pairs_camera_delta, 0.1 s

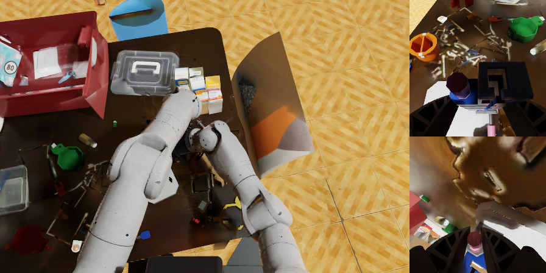R -167 56 1211, -77 22 60, 39 91 16, 15. L -206 59 1114, -55 56 62, -44 -83 35, 58. Camera 1194, -1 -38 -92

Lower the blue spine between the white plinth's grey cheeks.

R: position x=-6 y=+3 z=-1 rotation rx=+0.0 ry=-0.1 rz=-0.2 grip=-6 | L: position x=+0 y=+0 z=+0 grip=-2
